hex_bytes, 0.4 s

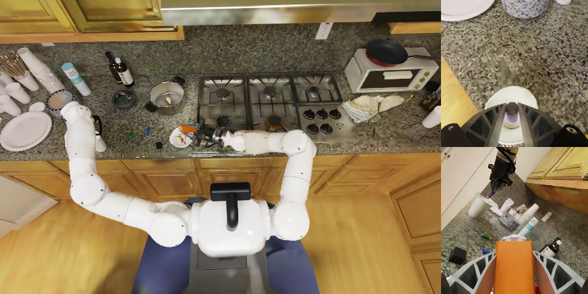R -198 949 646, -97 -4 25, 21 -67 71, 34. L -682 936 629, -43 83 35, 64 0 77, 13. Camera 1092, -1 87 49, 100 2 0

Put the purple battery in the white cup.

800800800800800800C227FC81686A7FC803807FFF
